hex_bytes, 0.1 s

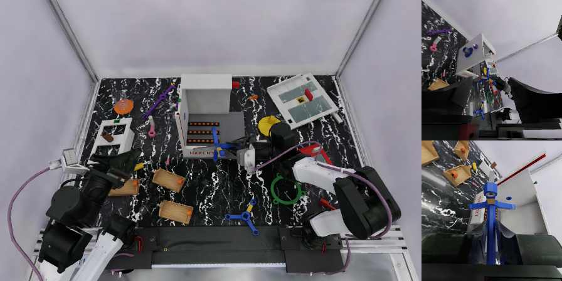R 52 798 459, -96 20 18, -4 -75 66, 18. L -226 637 335, 27 0 96, 52 -84 -15, 86. Camera 959, -1 86 52, 100 1 0

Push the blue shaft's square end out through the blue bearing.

7AE84A82D7B47CE778FFF800800800800800800000
